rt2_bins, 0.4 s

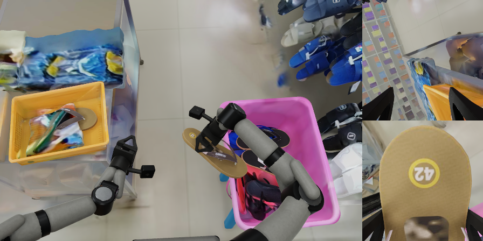R 438 -131 886, -15 45 -88, 74 -54 -40, 80. L 428 121 938, 86 -24 -46, -38 32 -87, 54. Camera 29 -34 1921, 44 -2 -90, -6 -100 -1

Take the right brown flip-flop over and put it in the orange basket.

0 143 184 129 138 139 134 142 122 90 127 131 122 114 99
